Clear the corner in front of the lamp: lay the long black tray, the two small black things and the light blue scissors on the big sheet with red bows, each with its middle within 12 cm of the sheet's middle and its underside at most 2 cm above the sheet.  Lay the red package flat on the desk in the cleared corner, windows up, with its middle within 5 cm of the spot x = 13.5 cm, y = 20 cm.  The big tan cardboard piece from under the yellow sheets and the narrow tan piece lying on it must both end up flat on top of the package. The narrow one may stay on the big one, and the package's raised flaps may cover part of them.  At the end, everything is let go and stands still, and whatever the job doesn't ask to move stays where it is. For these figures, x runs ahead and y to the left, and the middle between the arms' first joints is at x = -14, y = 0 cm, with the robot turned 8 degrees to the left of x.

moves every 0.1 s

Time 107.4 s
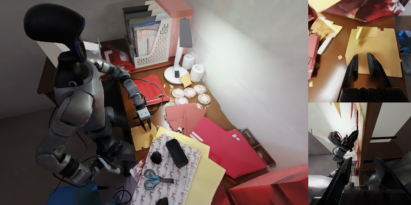C553 R461658307566509575490599497047e413614280 L492658323531567433408505462018e452621390

L473512505502501506500
L472512505502500506500
L472512505502500505500
L472511505502500505500
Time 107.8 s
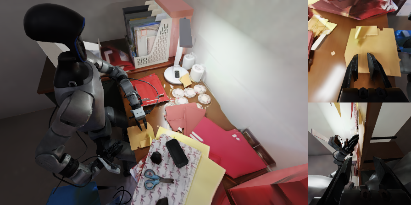C553 R461658307566509575490599497047e413614280 L487658324531567433408504462018e449622392

L472511505503501505500
L472511505503501506500
L471512505503501506500
L477512504502501506500
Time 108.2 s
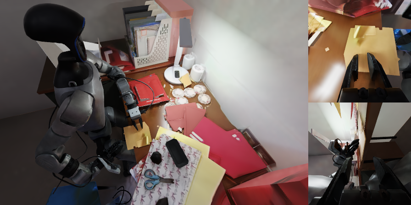C553 R461658307566509575490599497047e413614280 L481658324531567433408505462018e446623394

L482512503502501505500
L486492503502501505500
L487472503502501506500
L490474502501500505500
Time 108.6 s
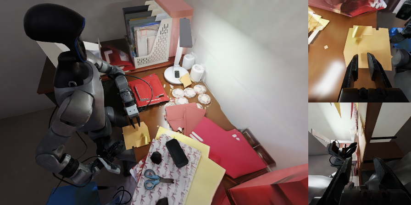C553 R461658307566509575490599497047e413614280 L479656326528570435407502463018e446623394

L495485500
L495499500
L496501499
L496501499
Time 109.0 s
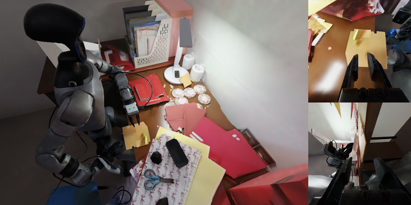C553 R461658307566509575490599497047e413614280 L478651326528571435407502462018e447622394

L496501499
L496501499
L497501499
L498501500
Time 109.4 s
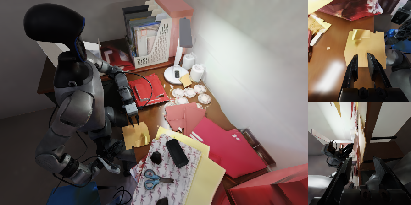C553 R461658307566509575490599497047e413614280 L478651325527570434407501462018e447622394

hold
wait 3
R503500502 L501496503
R506500505 L503490506
R508500508 L505486509
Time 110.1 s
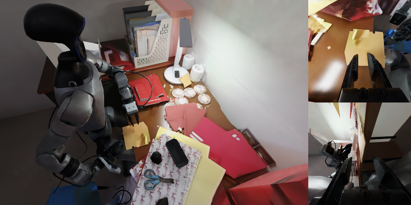C553 R462659307565510575489599497047e413614281 L478650326527570434407500462018e447622394

R510499509 L506485509
R510499509 L505485509
R508498507 L504488507
R505498504 L505488507
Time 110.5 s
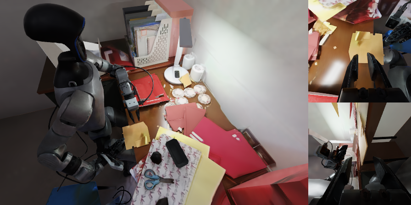C553 R464659310565510575489599496047e413615282 L479645329527570434407500462018e449620396

R503498502 L506487509
R503499501 L506485510
R503499501 L506485510
R502499501 L506485509e508483511
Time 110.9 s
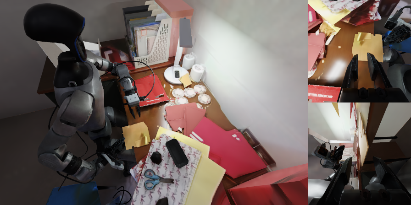C553 R465659310565509575490599497047e413615282 L480641332527570434407500463018e450617397

L505488508e507483511
R503499503 L504488507
R506500506 L504488506
R508499508 L507485509
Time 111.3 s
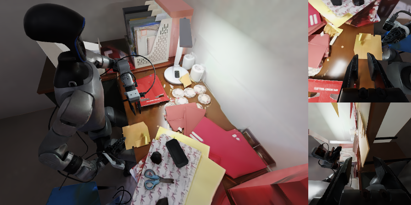C553 R466659311566509575490599497047e413616282 L480637334526570434407500463018e452613400

R509499509 L508485510
R508499508 L507486511e504481511
R506499507 L507488509e503481511
R503500504500500500460 L505493504
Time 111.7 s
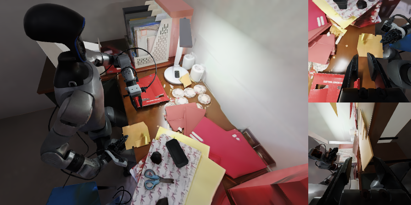C553 R468659314566509575489599497039e414617283 L482632337526570434407500463018e453608404

R502499502500500500460 L503497500
R501499502500500500469 L504498502
R501499501500500499489 L504498502
L505498502
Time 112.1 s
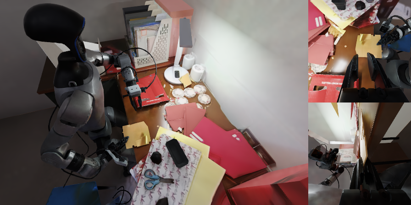C553 R469658314566508574490600498002e414617283 L482632337526570433407499463018e453607404

R499502500 L505498502
R499502500 L504499502
R499497502499498500499 L503495505
R499491503499497499499 L503491509
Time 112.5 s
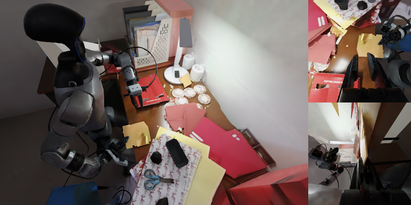C553 R469658314566509575491600497002e413617283 L483631338527570434407500462018e453606404

R498486503500496498499 L502488511
R499483503501496497499 L501487511
R501480503502496496499 L501487511
R501479503502496496499 L501487511e495483511
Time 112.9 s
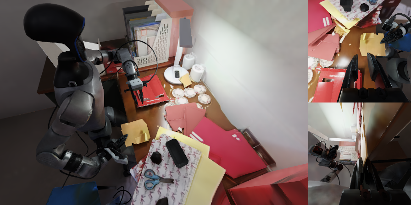C553 R468654315562509578493600495002e412614282 L484627343527570435408500462018e451602408

R501479503502497496499 L501488511e494483511
R501481503502497496499 L500489509
R502486502502498497499 L499495504
R501491501 L500497502
